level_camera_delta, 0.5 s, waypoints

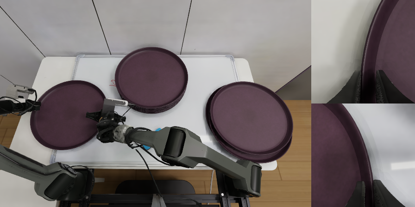R -230 730 294, -28 74 62, 94 35 0, 8. L -567 722 333, 19 85 49, 97 -10 -21, 12. Camera 761, 0 91 42, 100 0 0

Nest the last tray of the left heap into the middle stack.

R517390510500497497492 L516398503500497497488
